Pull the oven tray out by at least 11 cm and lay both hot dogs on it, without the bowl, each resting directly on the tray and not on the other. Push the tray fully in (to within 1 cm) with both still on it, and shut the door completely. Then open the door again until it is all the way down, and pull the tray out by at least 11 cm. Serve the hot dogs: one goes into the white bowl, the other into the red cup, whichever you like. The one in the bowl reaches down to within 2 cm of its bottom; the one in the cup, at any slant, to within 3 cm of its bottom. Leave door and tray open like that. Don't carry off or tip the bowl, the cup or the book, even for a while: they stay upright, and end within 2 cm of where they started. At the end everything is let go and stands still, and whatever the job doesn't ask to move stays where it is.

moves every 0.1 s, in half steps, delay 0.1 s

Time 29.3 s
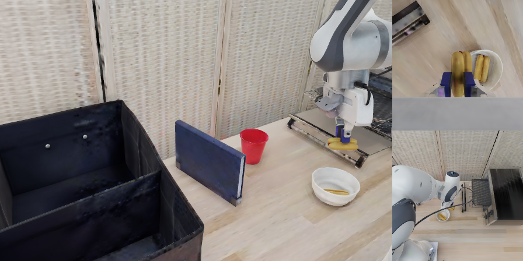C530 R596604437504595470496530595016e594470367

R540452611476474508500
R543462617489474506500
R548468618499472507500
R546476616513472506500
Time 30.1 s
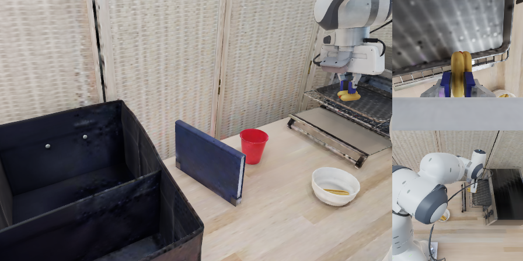C530 R614594483509598482459520589016e599482389

R533506586531480504500
R516524557521486503500
R508540534513492504500
R499540510
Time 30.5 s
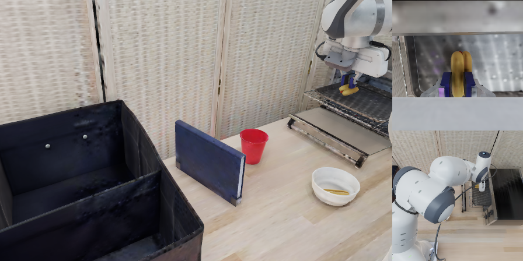C530 R620598498508600503448502585016e602486393

R497526506
R497504500
R496504499
R496504499
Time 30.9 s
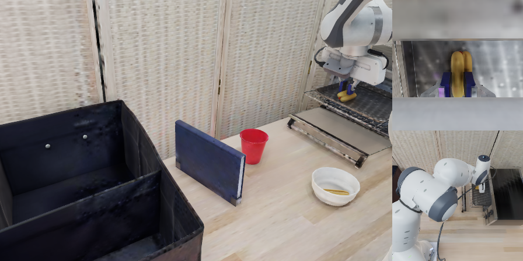C530 R621602499508600505447500585016e603488396

R496502499
R496502499
R496504499
R496504499
R497502500
R497502500499500501526
R497502500499500501526
R497500500500500500516
R500494503
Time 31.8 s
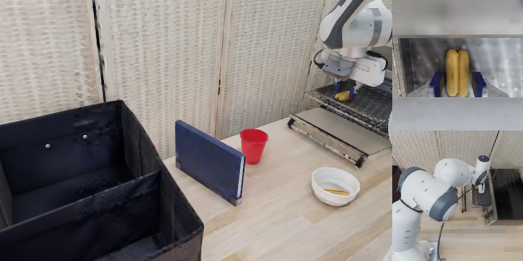C530 R620603499507600504447500585040e603488396

R500496500
hold
hold
R499476499
R499454499
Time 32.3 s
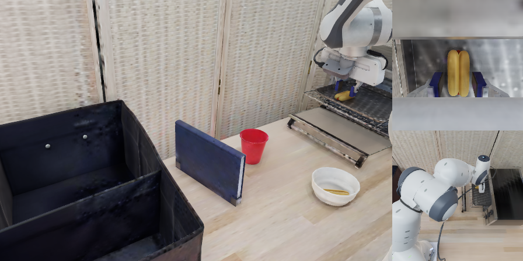C530 R620603499507600505447500585041e602488395

R492448482500504500500
R487460467497506500500
R473496431496514499500
R465512410497520497500
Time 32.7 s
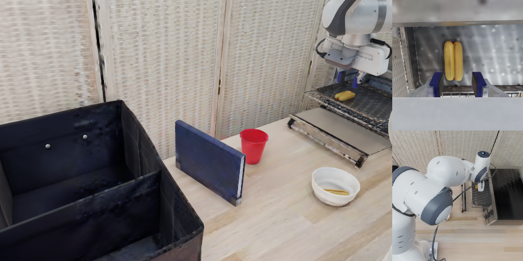C530 R618594493507600502452502588041e600481388

R457524386497522495500
R456522381498524496500
R456520381497526495500
R458522382497524495500
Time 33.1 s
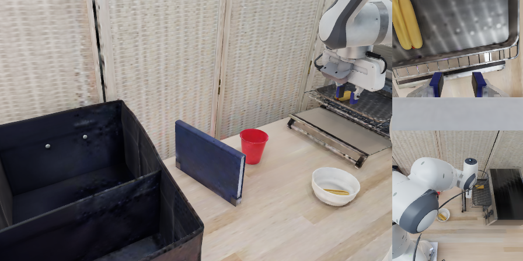C530 R608599469510599497468506595041e597474377

R455524382497524495500
R455524382497526497500
R457520383498526496500
R457520383497524495500
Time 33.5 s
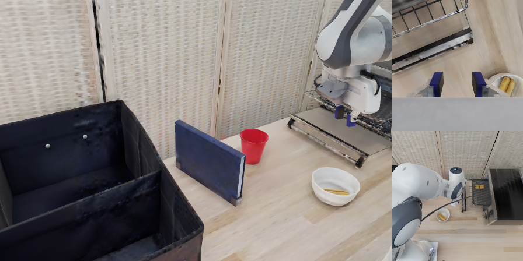C530 R600603447511599492484509598041e594469366

R454522384497524495500
R454522384497524497500
R459522399499522499500
R462522410499520499500
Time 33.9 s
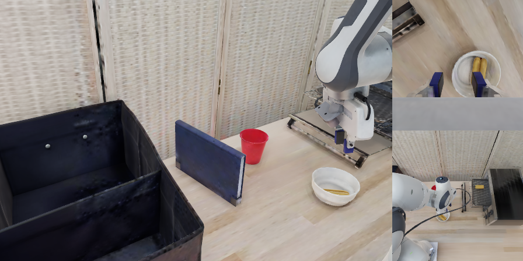C530 R591608423512598487502513599041e592466355

R474526439499514499500
R482532460499508499500
R492532488
R497532500
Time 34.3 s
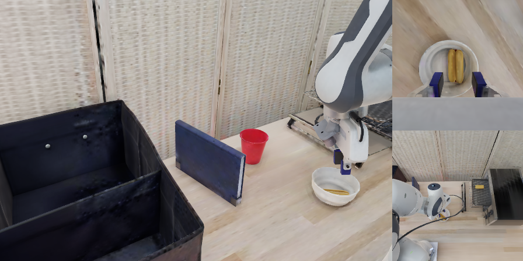C530 R586614410512598484511515598041e591466353

R499516507
R502504504
hold
hold
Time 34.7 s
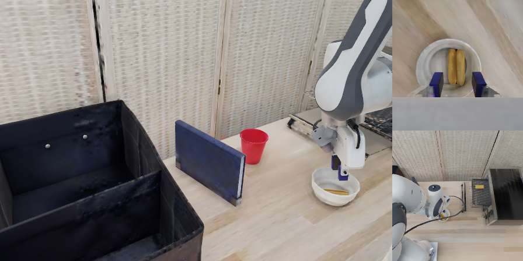C530 R586616411512598484511514598041e591467358

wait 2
R500524500
R500550500
R500566503
R500560506
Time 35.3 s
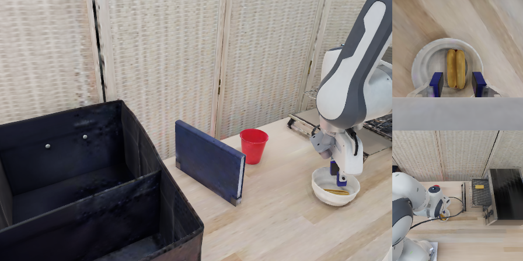C530 R586622410512598484511514598041e591468364

R502540507
R499532501
R499518501
R500508503
